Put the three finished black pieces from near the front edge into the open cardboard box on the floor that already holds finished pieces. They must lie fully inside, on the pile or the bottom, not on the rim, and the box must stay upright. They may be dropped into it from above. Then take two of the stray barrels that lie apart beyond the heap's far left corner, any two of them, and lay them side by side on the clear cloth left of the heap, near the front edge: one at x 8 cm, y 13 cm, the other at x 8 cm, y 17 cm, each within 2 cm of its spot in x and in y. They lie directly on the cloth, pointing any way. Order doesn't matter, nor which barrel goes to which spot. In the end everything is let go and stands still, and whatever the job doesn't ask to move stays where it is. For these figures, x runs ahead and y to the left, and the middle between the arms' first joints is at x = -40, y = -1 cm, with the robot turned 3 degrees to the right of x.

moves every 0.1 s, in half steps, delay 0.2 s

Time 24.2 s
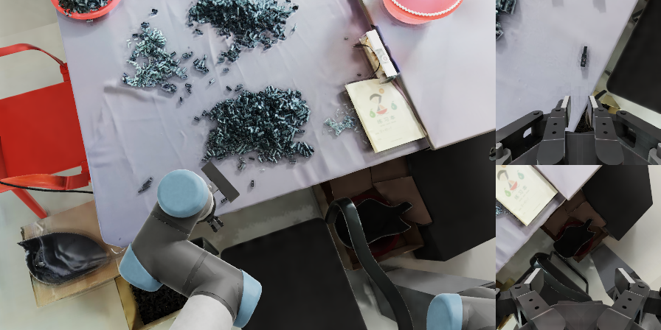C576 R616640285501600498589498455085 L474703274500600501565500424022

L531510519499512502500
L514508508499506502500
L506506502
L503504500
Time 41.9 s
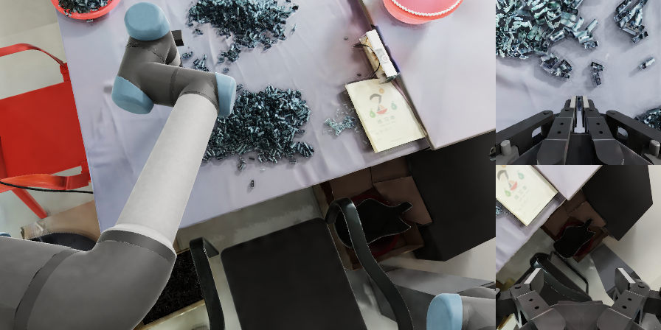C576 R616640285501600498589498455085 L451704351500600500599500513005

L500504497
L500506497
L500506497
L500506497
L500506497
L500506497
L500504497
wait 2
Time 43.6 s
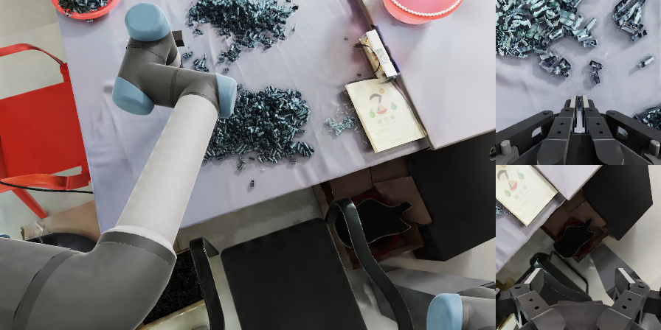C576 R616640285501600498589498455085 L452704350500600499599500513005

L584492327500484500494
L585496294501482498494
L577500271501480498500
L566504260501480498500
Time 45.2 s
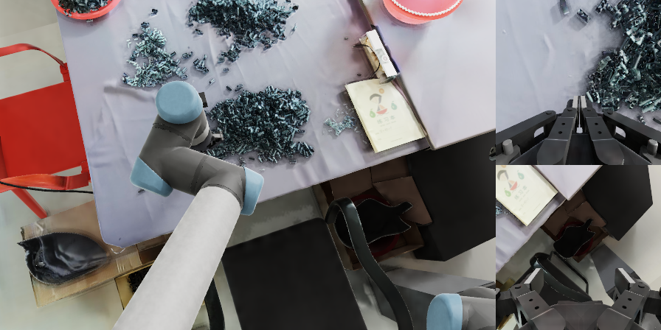C576 R616640285501600498589498455085 L468704311500600500597500525001

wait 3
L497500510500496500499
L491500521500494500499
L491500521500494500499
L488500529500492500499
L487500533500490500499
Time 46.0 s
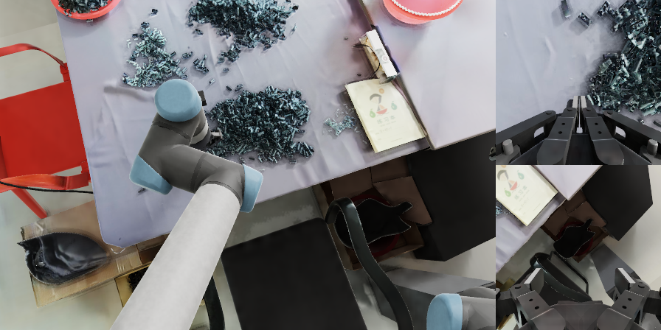C576 R616640285501600498589498455085 L468704312500600499596500526001

L489500527500492500499
L488500531500490500499
L486500535500488500499
L488500529500490500499
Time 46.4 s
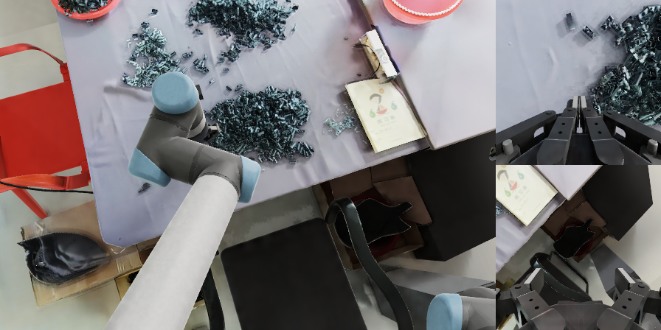C576 R616640285501600498589498455085 L466704315500600499596500530001

L487500530500490500521
L486500535500490500521
L489500527500492500521
L488500531500490500521
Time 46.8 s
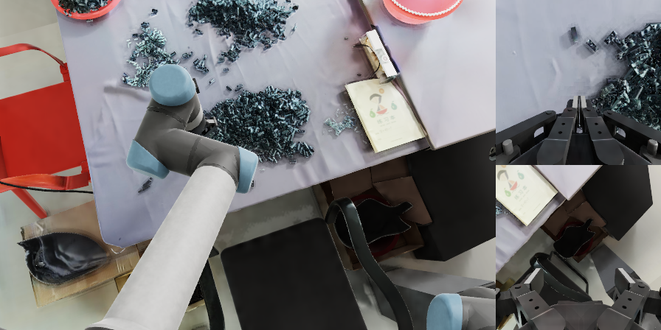C576 R616640285501600498589498455085 L465704319500600499594500534001

L486500535500490500510
L488500529500490500500
L487500530500490500500
L486502535500490500500
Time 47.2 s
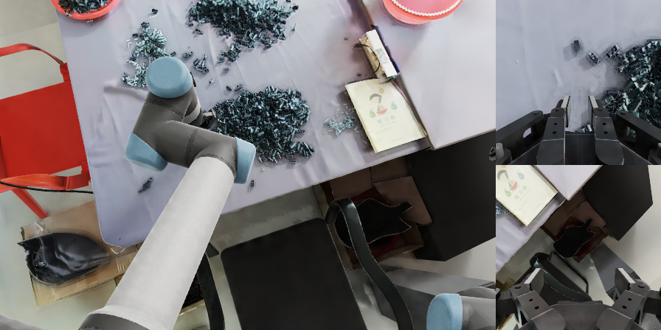C576 R616640285501600498589498455085 L463704322500600499593500537022

L489502527500492500500
L487504530500490500500
L487504533500490500500
L488504529500490500500
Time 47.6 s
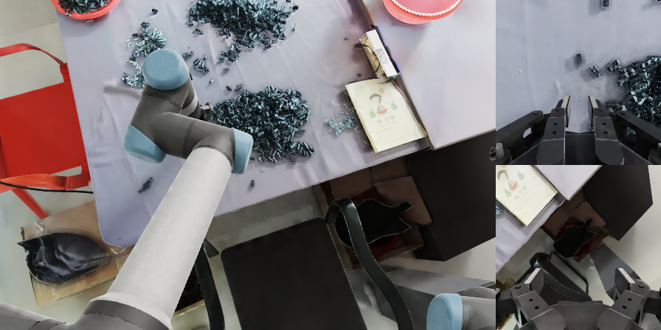C576 R616640285501600498589498455085 L462704327500600499591500541022

L487504530500490500500
L487504530500490500500
L488504529500490500500
L489504527500492500500
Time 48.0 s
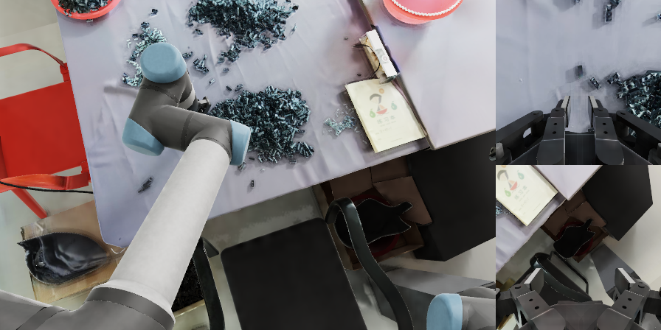C576 R616640285501600498589498455085 L460704330500600499590500544022

L489502527500492500500
L490502525500492500500
L490502523500492500500
L491502521500492500500
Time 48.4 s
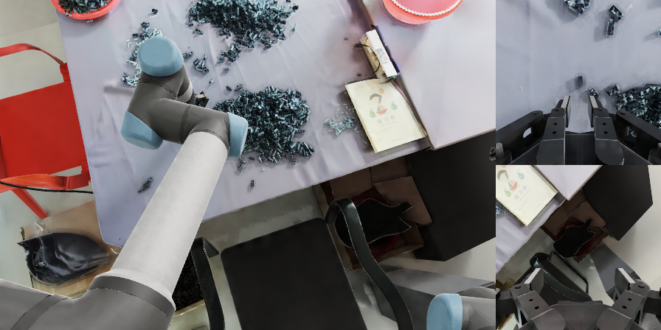C576 R616640285501600498589498455085 L459705334500600499588500547022

L492502519500494500500
L494502518
L492502517500494500500
L493502515
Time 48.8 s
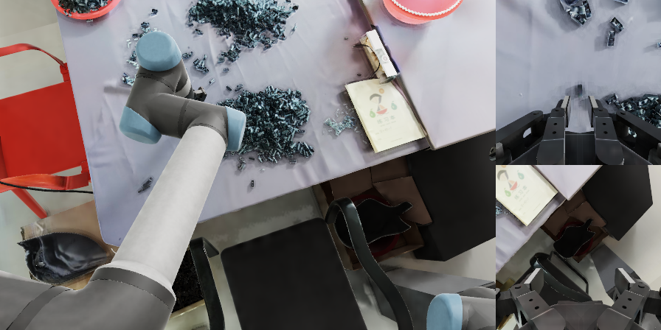C576 R616640285501600498589498455085 L457705336500600499587500550022

L495502513
L496502512
L497502510500496500500
L495502509
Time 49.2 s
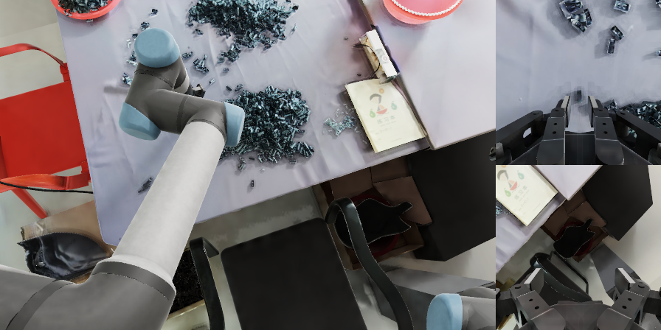C576 R616640285501600498589498455085 L457705338500600499586500551022

L497502508
L497502508
L497502508500496500500
L497502508
